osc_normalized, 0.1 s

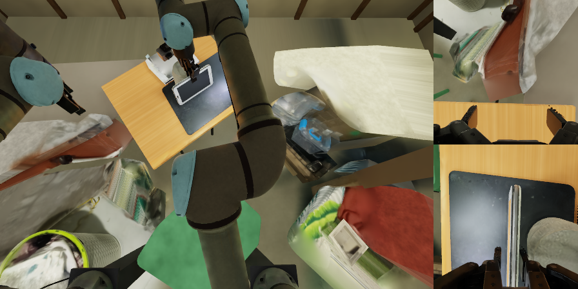R 771 -18 112, -15 -10 -98, 78 60 -18, 24. L 603 339 206, -1 0 -100, 81 59 -1, 87. Camera 279 -105 759, 31 -1 -95, -1 -100 1

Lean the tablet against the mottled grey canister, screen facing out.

[0.011, 0.009, 0.008, 0.009, -0.010, 0.000, 0.46, 0.000, 0.000, 0.000, 0.000, 0.000, 0.000, -1.00]
